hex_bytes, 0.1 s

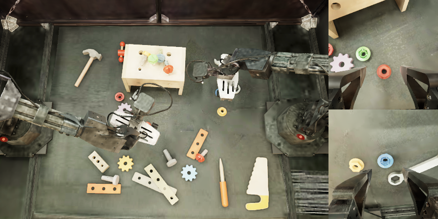R 204 878 354, -1 100 1, 10 -1 99, 55. L -65 855 228, 25 83 49, 89 0 -46, 55. Camera 932, 0 95 30, 100 0 0

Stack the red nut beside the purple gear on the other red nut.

8027FE83E8008008000007AD7E986880B7FF7FD000
